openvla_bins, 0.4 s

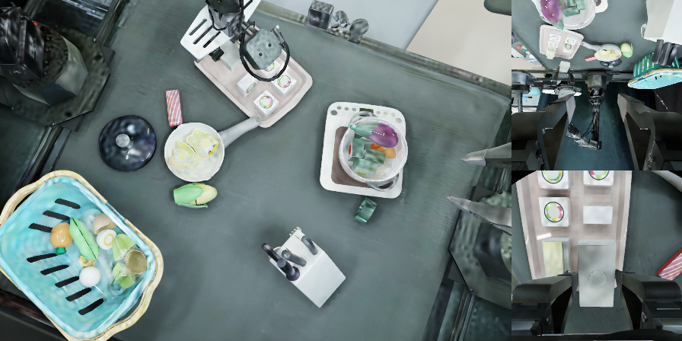R -57 -225 710, 0 17 98, -69 71 -12, 36. L 254 12 471, -76 -20 62, -36 92 -15, 46. Camera 757, -1 -18 -98

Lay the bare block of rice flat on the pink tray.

128 134 162 128 129 130 0 128 128 128 128 129 129 182
